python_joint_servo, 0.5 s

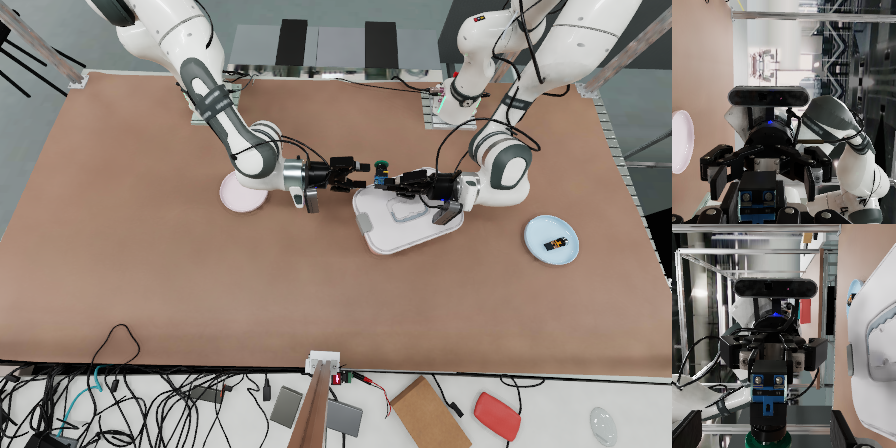R joints 34 30 9 -105 119 120 -56, 477 113 299, 1 100 -1, -1 -1 -100, 89. L joints 11 19 -21 -126 -92 100 53, 499 165 299, -4 -100 -2, 2 -2 100, 29. Camera 835 27 933, -33 0 -95, -2 100 0
right.servo_j([0.586, 0.525, 0.151, -1.837, 2.080, 2.103, -0.970])
right.gripper.move(0.089)
left.servo_j([0.185, 0.340, -0.366, -2.198, -1.603, 1.747, 0.934])
left.gripper.move(0.029)

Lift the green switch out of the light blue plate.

left.servo_j([0.161, 0.349, -0.391, -2.189, -1.679, 1.784, 0.957])
left.gripper.move(0.000)
